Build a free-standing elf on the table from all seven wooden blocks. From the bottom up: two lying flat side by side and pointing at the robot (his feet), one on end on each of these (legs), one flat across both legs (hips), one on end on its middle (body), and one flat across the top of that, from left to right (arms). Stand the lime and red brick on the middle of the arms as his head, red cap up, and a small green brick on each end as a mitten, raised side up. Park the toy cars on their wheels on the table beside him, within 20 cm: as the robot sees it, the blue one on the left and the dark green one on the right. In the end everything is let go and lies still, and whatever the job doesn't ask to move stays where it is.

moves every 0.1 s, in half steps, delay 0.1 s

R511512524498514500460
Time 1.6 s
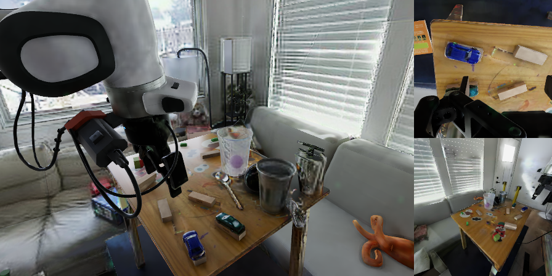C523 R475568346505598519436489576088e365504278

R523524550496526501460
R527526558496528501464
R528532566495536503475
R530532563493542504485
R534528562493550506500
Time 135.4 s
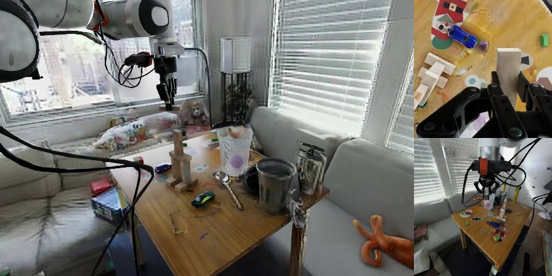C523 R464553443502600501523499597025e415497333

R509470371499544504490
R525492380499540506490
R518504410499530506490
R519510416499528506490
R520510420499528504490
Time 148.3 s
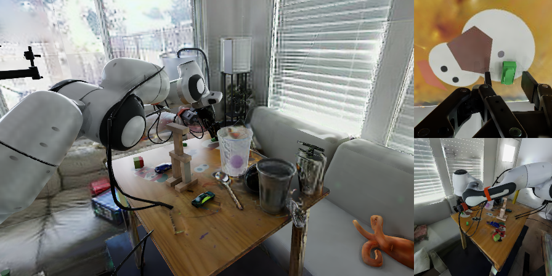C523 R506603488530595513455502589041e439535369

R504504507
R504500507
R504500507
R503500505
R503500503
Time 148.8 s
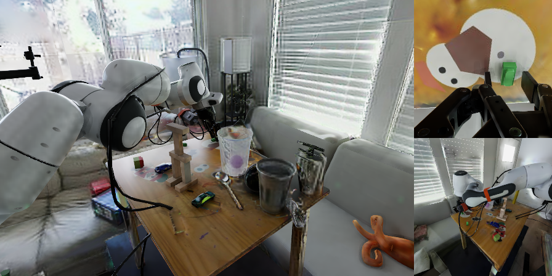C523 R506604489530594514455501589041e439536369

hold
hold
hold
R497502497
R497502497
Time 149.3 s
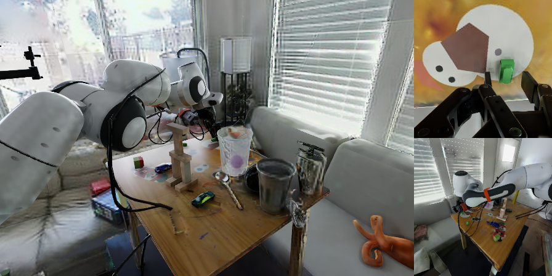C523 R507604490530594516456500590041e439536369

hold
hold
R501498496
R501496496
R499496496
R499496496500500500460
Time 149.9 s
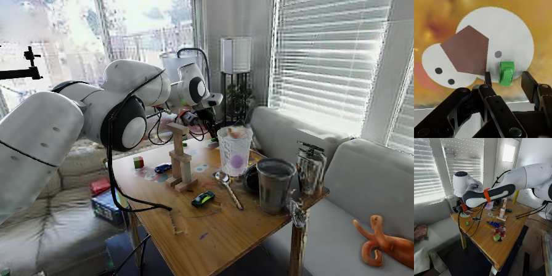C523 R506605489530594515456500590041e439536369

R499496496500500500460
R499496496500500500463
R499498496498500500473
R500500498498500500484
R500500500500500500486
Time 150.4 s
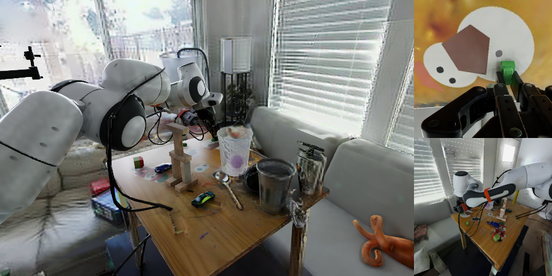C523 R506604489531594515456500590014e439535368

R500500500498500500486
R500500500500500500486
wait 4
R499476496
R499452494
R490420461498496500490
R478398427498492500490
R466394391497486503490
R455398364497482505490
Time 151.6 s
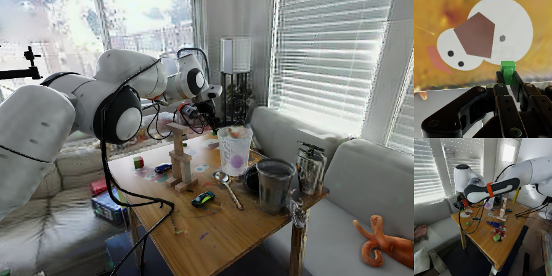C523 R507594486532593516455500589014e437528364

R447408350497480505490
R442418343499480504490
R443436357498480502490
R447448374498482502490
R450454390500484500490
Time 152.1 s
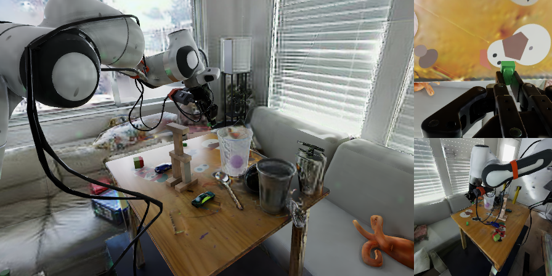C523 R502576462529594518447501585014e429506344

R459468423502486502490
R463466430502486502490
R465462432502486502490
R466456427504484501490
R473460442504486499490
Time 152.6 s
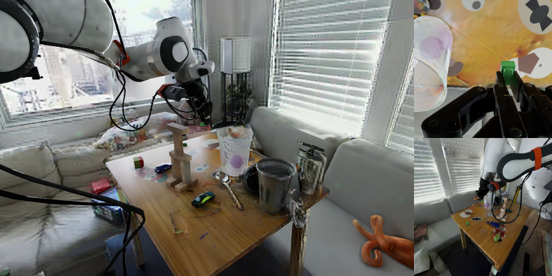C523 R496569446528594518443502582014e417497331

R472456438504486499490
R472454436504486499490
R470450429506486501490
R477456441506488499490
R474454438504486499490
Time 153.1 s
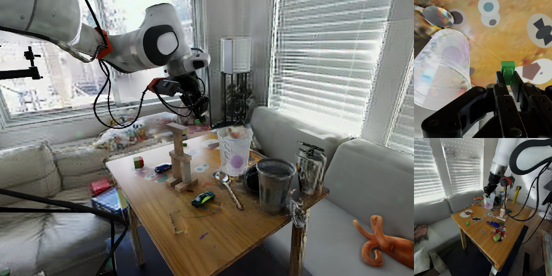C523 R492563433526594519438501579014e406493322

R472454434504486499490
R468452429502484500490
R473458440502486500490
R470456437502486502490
R468456435502486502490
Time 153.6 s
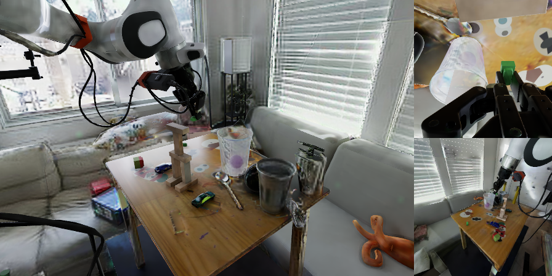C523 R489556420527594522435501576014e395491314

R466458436500486502490
R467460444500486502490
R471470467502488502490
R473484477502488502490
R476496483502486502490
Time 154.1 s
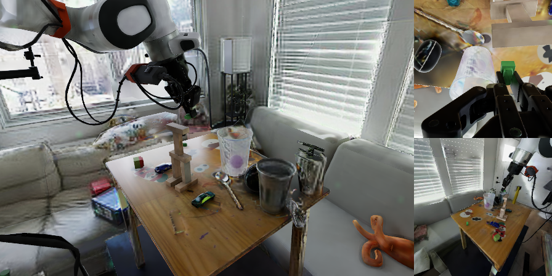C523 R486550408526594522432501574014e386492307

R478502484503486503490
R481500486503488503490
R484496491502488502490
R485494495502488502490
R483494497502488502490
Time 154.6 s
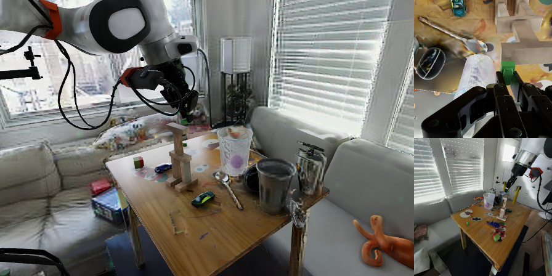C523 R485552402525594522430501571014e382493303

R484494499504490501490
R486492501504490501490
R487490507504490501490
R490486512504490499490
R491486516504492499490
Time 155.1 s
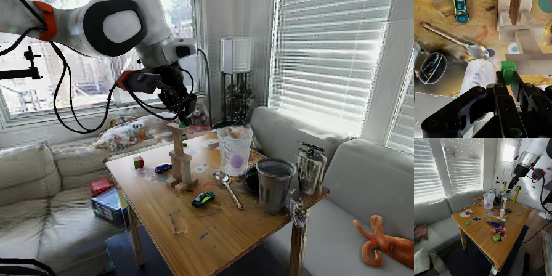C523 R483553399524594523429501570014e380493301

R492486518504492499490
R494486520504492501490
R494486520504492501490
R497486517504494499490
R501486514
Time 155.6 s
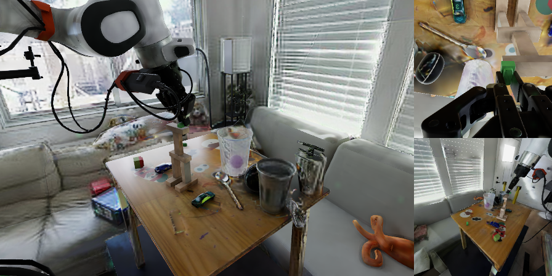C523 R482553400523594524427501569014e380493301

R504488511
R504492507
R503498505
R503502503
R503502503
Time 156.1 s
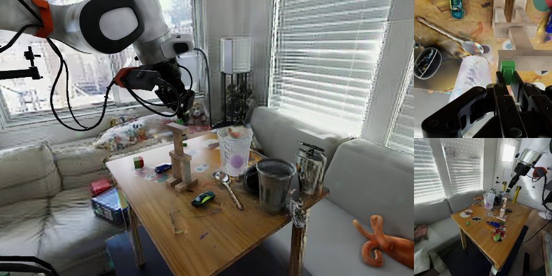C523 R482551401524594525426500568014e380493301

R503502503
R503502503
R503502503
hold
hold
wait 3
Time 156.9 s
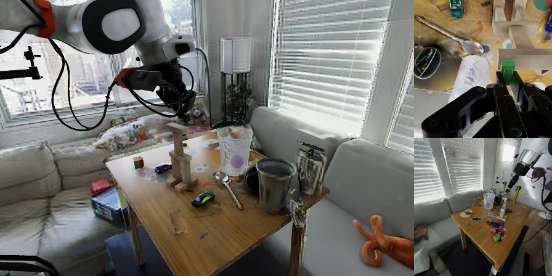C523 R482552401523594525426500568014e380493301

hold
R500506498
R500512498
R500518500
R500524500
R500524498
R499520496
R497514495
R497510495
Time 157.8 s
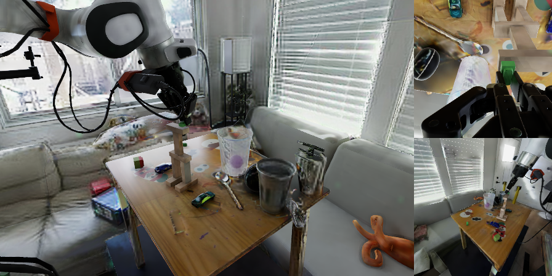C523 R483554402523594525426500568014e381493302

R496508493
R496508493
R496508493
R494504493
R495500495
R495498495
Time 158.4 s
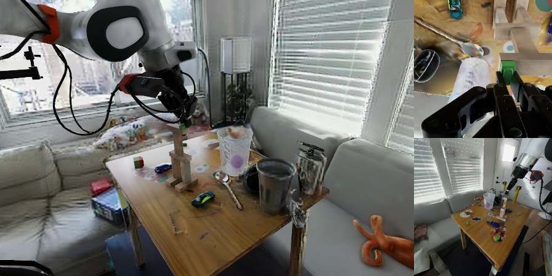C523 R483555402523594525426500568014e381493302

R497496497
hold
hold
hold
hold
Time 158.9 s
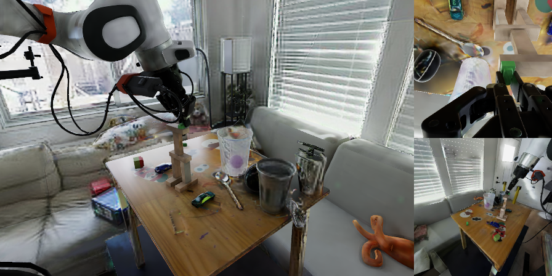C523 R482555401524594525426500568014e380493301

hold
R500502502500500502523
R500502502500500502523
R500502502500500502523
R500502502500500502513
hold
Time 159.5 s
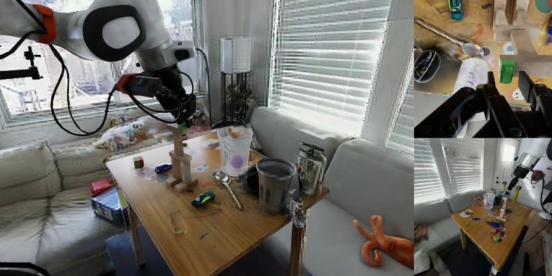C523 R482555401524594525426500568035e380493301

hold
hold
hold
hold
hold
hold
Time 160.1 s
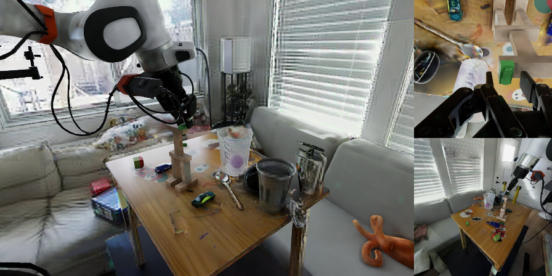C523 R482555401523594525427500568037e380493301

R502496500
R498484498
R495470495
R485444497
R475424499
R471430527497506503500
R471446555493514506500
R473466575491520506500
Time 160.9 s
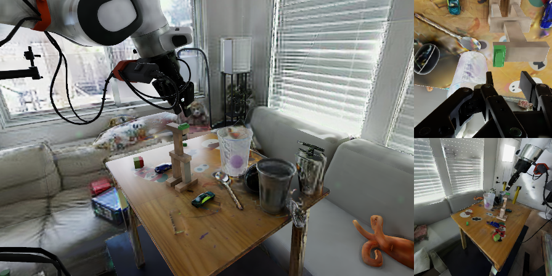C523 R481546403523594526427499569037e380493302

R482496590488522509500
R495516593486524509500
R505526589486524509500
R508534586486526509500
R510538584488526509500
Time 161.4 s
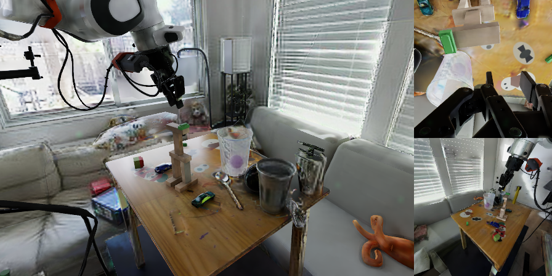C523 R475546420521596520437498577037e388492310

R507538582488526509500
R505542581490526508500
R505544581490526508500
R505544579490526508500
R503546579490526508500
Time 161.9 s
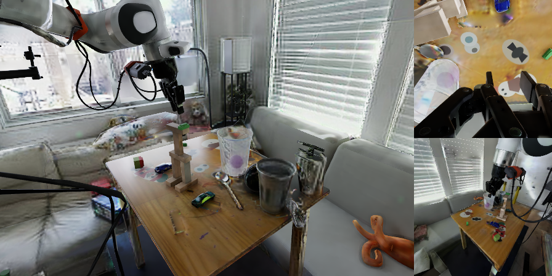C523 R474556435518597513449498586037e402492321

R501548582490526508500
R499550582491524508500
R498552584492524510500
R500554584492524510500
R499552582492524510500
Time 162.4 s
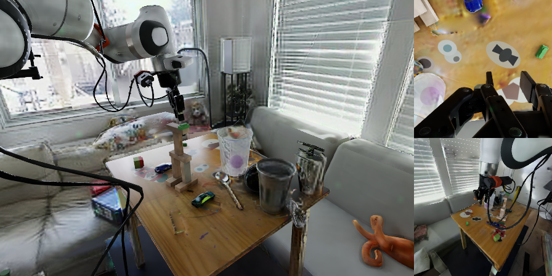C523 R472566449514599507463498593037e415497333

R499554582492526510500
R499554582494526509500
R499554582493526508500
R501558580493524508500
R502558577493524508500
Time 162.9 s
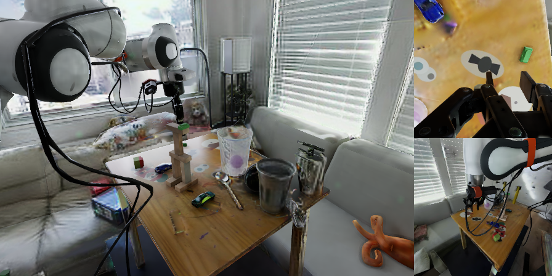C523 R470578463508600504477498597037e426506347

R503556571493524508500
R505540554495518505500
R506538540495516503500
R507532525497514503500
R508530517496514501500
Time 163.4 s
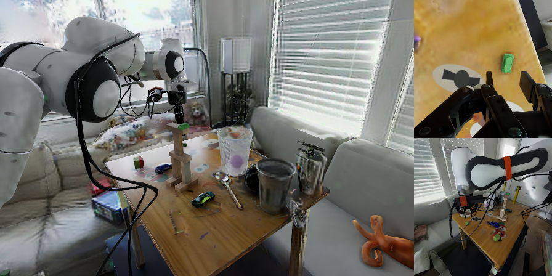C523 R469589474502600502489498599037e431517358

R506526511496512501500
R506520511496510499500
R504516509498508498500
R504514509498508498500
R504514509498506498500
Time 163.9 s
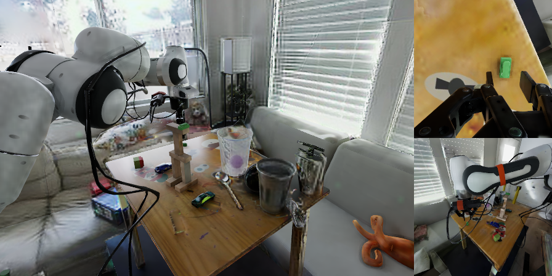C523 R469594476500600501495499600037e433520361

R504514509498506498500
R504512511498506500500
R504506509
R504502507
R503498505
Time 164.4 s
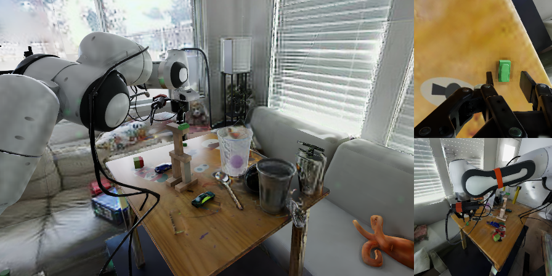C523 R470597477499600500497500600037e433522362

R503494503
R500494502
R500494502
hold
hold
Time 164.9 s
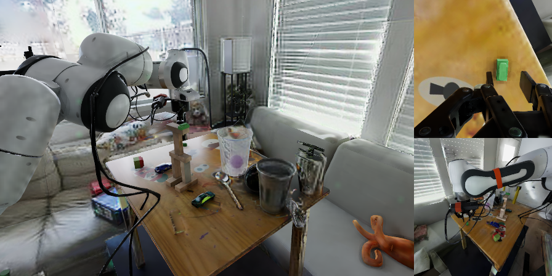C523 R470597477499600501498499600037e433523363

hold
hold
hold
hold
hold
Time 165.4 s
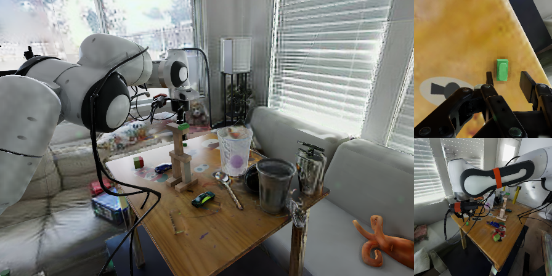C523 R470597477499600500499500600037e433523363

hold
R502512500
R502522500
R502530500500502498500
R502532500
R502530500
R502526502
R502524502
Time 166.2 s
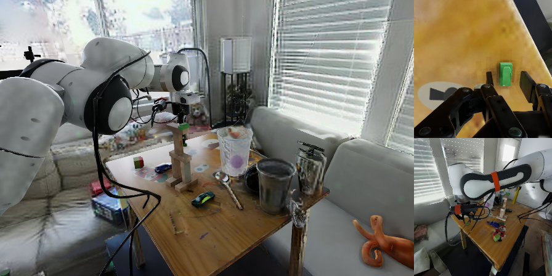C523 R470601477498600498500502600037e434525364

R502524502505500497500
R502522502505500497500
R502518502
R502512500
R502508500
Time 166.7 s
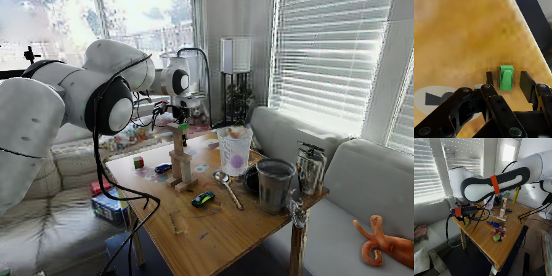C523 R470604477498600498500502600037e434525364

R500506500
R502504500
R502504500
R502504498
R501500494
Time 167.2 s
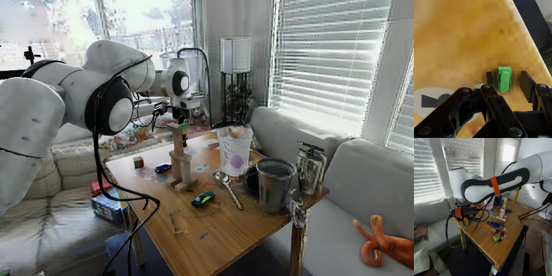C523 R470605478499600500500500600037e434525364

R502496491
R500496492
R501496494
R500496498
hold
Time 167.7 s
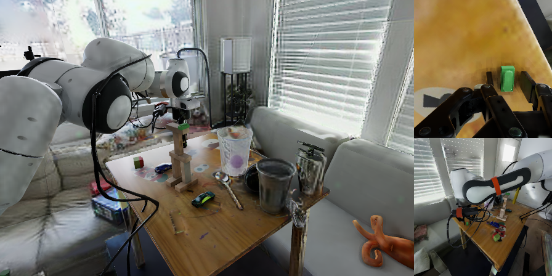C523 R470605477500600500500500600037e434524363

hold
hold
hold
hold
R498500502500500500463
R498500502500500500463
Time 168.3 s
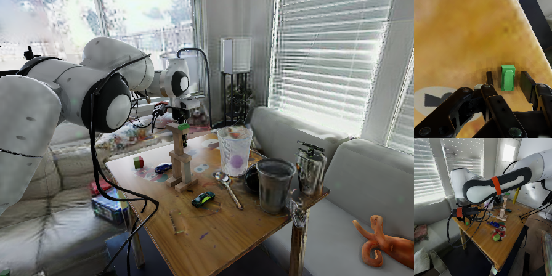C523 R470605477500600500500500600035e434523363

R498500502500500500466
R498500502500500500477
R498500502500500500486
R498502502500500500486
R500502502500500500486
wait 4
R500476500
R500452498
R500414469500488500490
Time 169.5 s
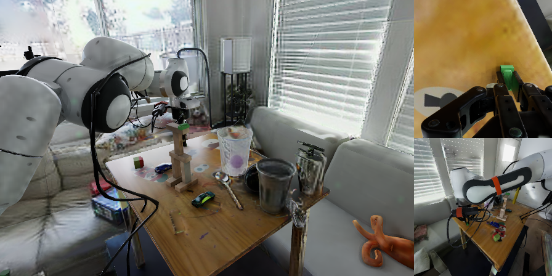C523 R470604477500600500500500600014e433522362

R499382439498476500490
R496368403496466501490
R494366377497460503490
R490408394495468505490
R487420382495468505490
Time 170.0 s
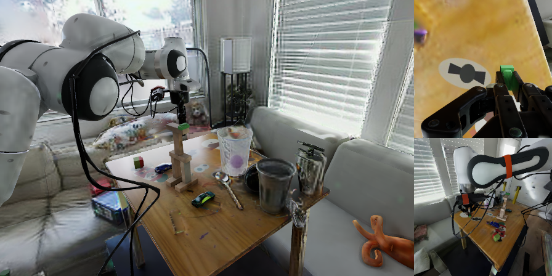C523 R472585469502600502486498599014e431514355

R484426377495464505490
R483418363495460505490
R484404350495458503490
R485426381497468503490
R482426379497468503490
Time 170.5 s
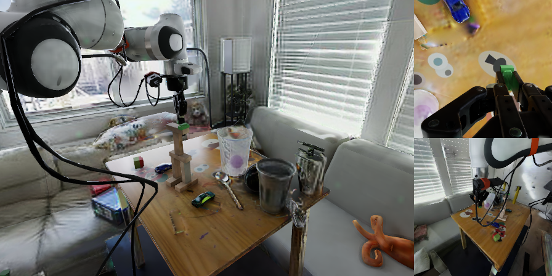C523 R473569451501600501466499594014e423502340

R480426377497464503490
R483418365497460505490
R485406354499458504490
R488404347499458504490
R485406344498456502490
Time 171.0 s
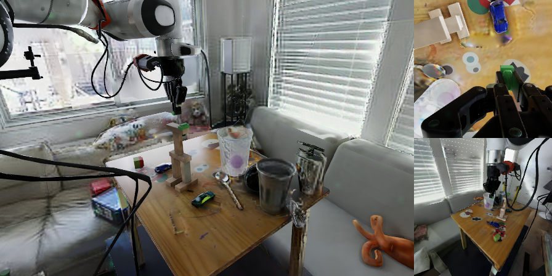C523 R472554431501600500447501585014e412495328

R484450377500462502490
R482490414501470504490
R482522446501478504490
R485536466501482506490
R491534479503486505490
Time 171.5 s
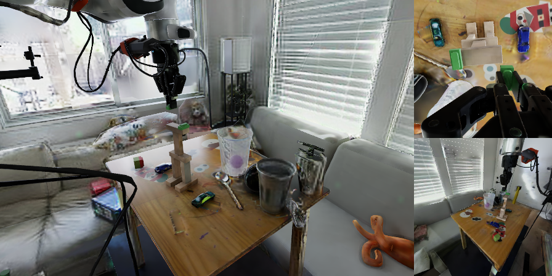C523 R471546413502600498433502574014e400492318

R494524483505488503490
R495518485505488503490
R495512485506488501490
R495512487506490501490
R496508489506492501490
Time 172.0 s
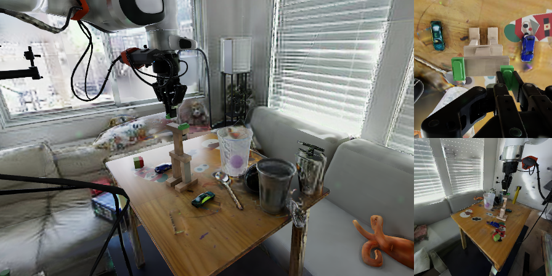C523 R471552411501600497429502570014e399491317

R494502491507494503490
R495498495507494503490
R495496497507494503490
R495494497507494503490
R496494499507496503490
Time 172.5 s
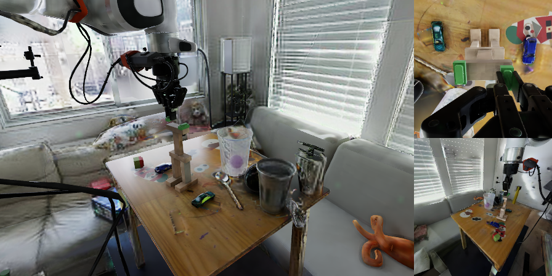C523 R471553410501600498428502569014e397491316

R497494497
R499496496
hold
hold
hold
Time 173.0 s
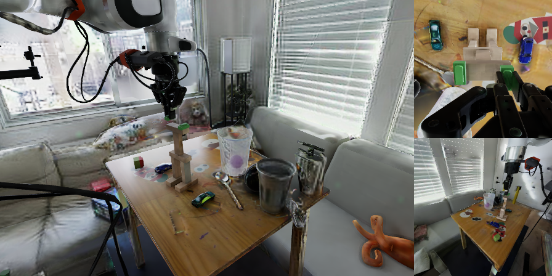C523 R470552410500600500427500568014e396491315

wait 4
R501506504
R501512504
R501518504
R499522504
R499518504
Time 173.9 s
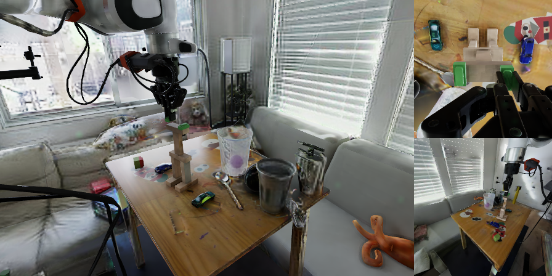C523 R471553409500600501427500568014e396491315

R499512504
R499506504
R497504505
R499502504
R498502502
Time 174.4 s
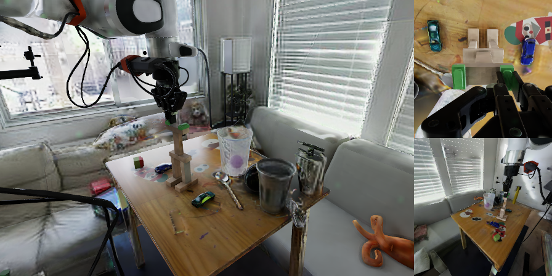C523 R471555410500600500427500568014e396491315

hold
hold
hold
R500500502500500500540
R500500502500500500540
R500500502500500500540
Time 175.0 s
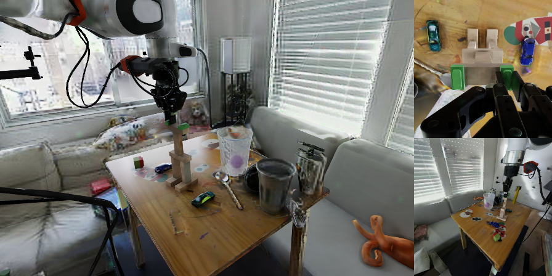C523 R471555410500600500426500568020e396491315

R500500500500500500531
R500500500500500500522
R500500500500500500511
hold
hold
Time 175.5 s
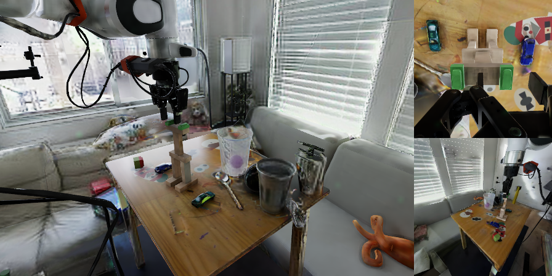C523 R471556410500600500426500568056e396491315

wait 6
R500486500
R500472500
R495444505
R488418511
R465424528493506506500
R444442545486512511500
